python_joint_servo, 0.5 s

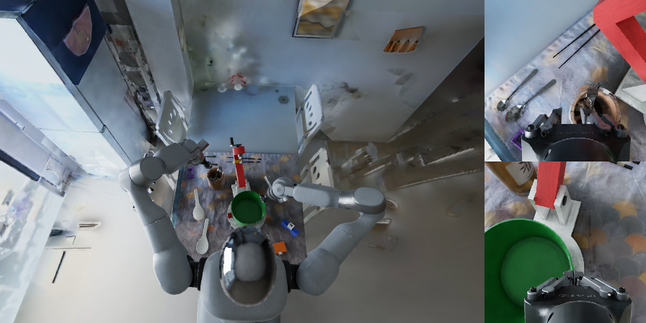R joints 33 47 -92 112 133 -36 36, 424 -101 120, 17 22 -96, 50 -86 -10, 3. L joints -52 -63 130 -80 -113 28 20, 607 207 161, 25 -23 -94, -67 -74 0, 31. Camera -87 26 1425, 50 -1 -87, 3 -100 2
right.servo_j([0.578, 0.819, -1.601, 1.955, 2.324, -0.632, 0.635])
right.gripper.move(0.003)
left.servo_j([-0.910, -1.095, 2.261, -1.392, -1.973, 0.481, 0.346])
left.gripper.move(0.031)

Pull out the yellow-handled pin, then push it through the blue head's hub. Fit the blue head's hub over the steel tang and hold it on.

right.servo_j([0.652, 0.870, -1.708, 1.946, 2.322, -0.572, 0.562])
right.gripper.move(0.000)
left.servo_j([-0.948, -1.139, 2.326, -1.400, -2.021, 0.455, 0.378])
left.gripper.move(0.032)
